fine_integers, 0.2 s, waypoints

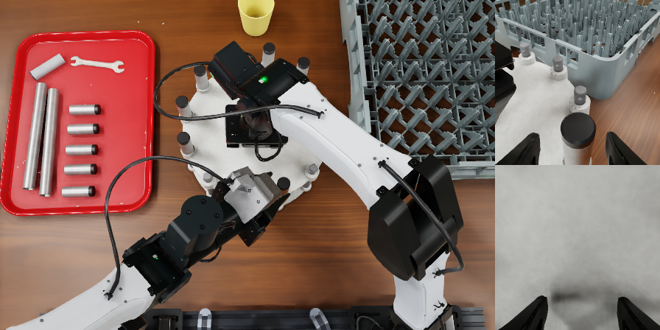R 330 24 119, 10 10 -99, 1 -100 -10, 47. L 221 -12 170, 56 -76 -33, -80 -60 0, 44. Camera 27 36 915, 30 -1 -95, -1 -100 0
33026,2395,11883,-30402,-84,-1584,4733,22107,-1232,17001,19763,-9952,14003,4394

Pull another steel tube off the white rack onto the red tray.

32346,1354,9156,-31081,-103,-710,4820,22051,-1634,16413,19764,-10031,13825,4498
